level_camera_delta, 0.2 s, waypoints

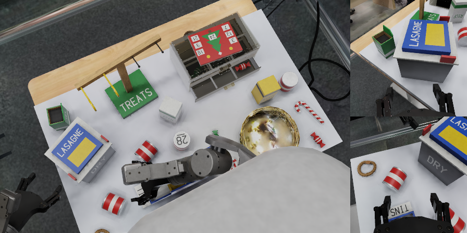R -108 905 71, -74 67 -12, -18 -2 98, 72. L -342 924 74, 35 50 79, 91 1 -41, 72. Camera 1012, 0 96 27, 100 0 0

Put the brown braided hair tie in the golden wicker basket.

R488505482500493500500 L500500500
